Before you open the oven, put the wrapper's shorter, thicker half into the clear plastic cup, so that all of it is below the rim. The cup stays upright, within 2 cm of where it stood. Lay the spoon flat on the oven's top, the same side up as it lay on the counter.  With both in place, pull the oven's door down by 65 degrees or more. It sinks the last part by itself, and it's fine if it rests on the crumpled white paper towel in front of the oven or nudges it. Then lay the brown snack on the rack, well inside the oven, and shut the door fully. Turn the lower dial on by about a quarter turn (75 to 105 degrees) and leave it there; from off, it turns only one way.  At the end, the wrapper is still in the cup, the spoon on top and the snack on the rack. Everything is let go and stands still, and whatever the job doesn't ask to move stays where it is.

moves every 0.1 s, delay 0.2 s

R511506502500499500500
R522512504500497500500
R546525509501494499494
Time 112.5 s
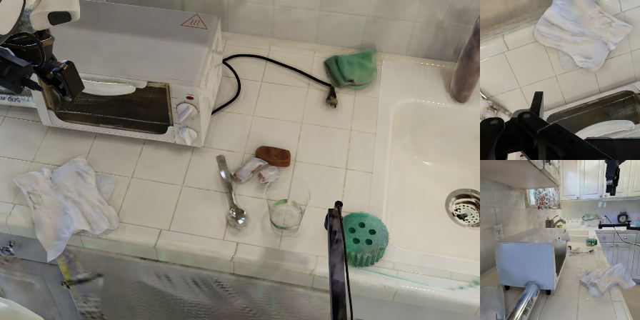C552 R420700440500600506413497549088e395625318

R567535514501492499494
R580543516501490498491
R585547517501489498500
R584547518500489498492
R583546519500489498500
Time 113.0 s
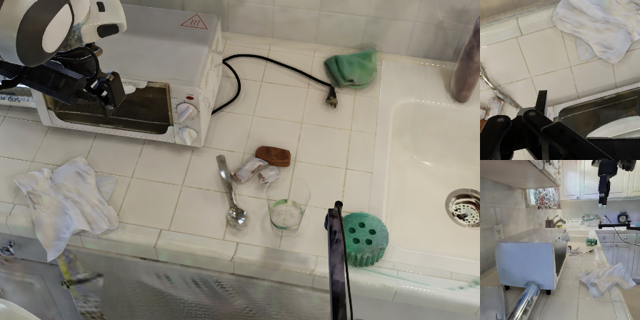C552 R437710443499600508410496543080e398623325

R584544520500489497493
R585542522500488497500
R586542523500488497492
R586544524500488497495
R585546527501489498492
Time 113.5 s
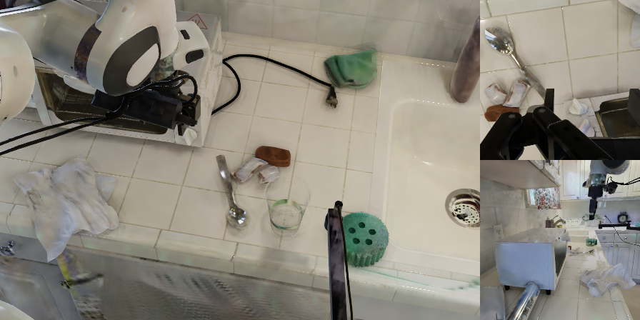C552 R467727447500600509405497531070e409621344

R584548528501490499500
R582552530501491499494
R580556532501491499500
R570559532501492498495
R562562530501493498500
